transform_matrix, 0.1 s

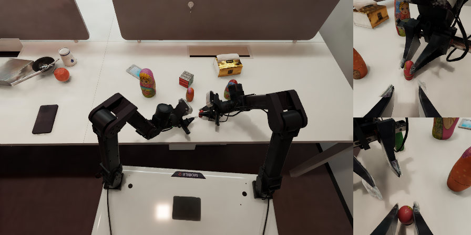R 342 -58 42, 2 88 -47, 100 -4 -4, 17. L 310 -6 54, 52 -77 -36, -83 -56 1, 34. Camera -187 45 866, 51 2 -86, 6 -100 1
right matrix: 0.051 0.999 0.018 0.342 0.473 -0.040 0.880 -0.058 0.879 -0.037 -0.475 0.042; gripper: 0.017
left matrix: 0.207 -0.830 0.518 0.310 -0.297 -0.558 -0.775 -0.006 0.932 0.007 -0.362 0.054; gripper: 0.034

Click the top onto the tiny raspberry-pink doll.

right matrix: 0.035 0.999 0.027 0.342 0.496 -0.041 0.867 -0.056 0.867 -0.017 -0.497 0.049; gripper: 0.003
left matrix: 0.207 -0.830 0.518 0.310 -0.298 -0.558 -0.774 -0.006 0.932 0.006 -0.363 0.055; gripper: 0.035
